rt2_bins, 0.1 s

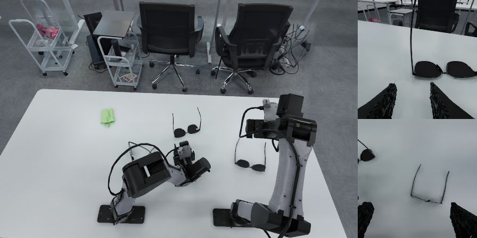R 277 -296 305, 48 -1 -88, -1 -100 0, 94. L 314 7 62, 93 30 -20, 31 -95 4, 41. Camera -96 19 936, 54 0 -84, 3 -100 2

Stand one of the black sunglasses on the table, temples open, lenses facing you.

0 128 128 128 128 128 128 0 130 129 128 128 127 128 146
